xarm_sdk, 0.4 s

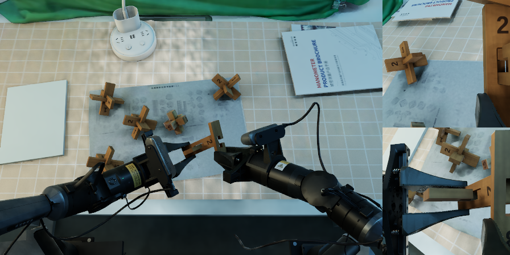R 202 -66 177, 46 69 -56, 49 -72 -50, 24. L 217 15 143, 51 -77 -38, -86 -42 -30, 25. Camera -21 -4 855, 38 1 -92, 2 -100 0
right.set_servo_cartesian([201.6, -66.1, 177.5, -138.3, -41.9, 3.4])
right.set_gripper_position(208)
left.set_servo_cartesian([216.6, 14.6, 142.8, -141.8, -60.9, -98.3])
left.set_gripper_position(209)

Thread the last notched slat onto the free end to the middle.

right.set_servo_cartesian([206.3, -64.4, 172.5, -138.0, -42.3, 3.6])
right.set_gripper_position(0)
left.set_servo_cartesian([216.2, 14.1, 143.0, -141.6, -61.0, -98.6])
left.set_gripper_position(0)
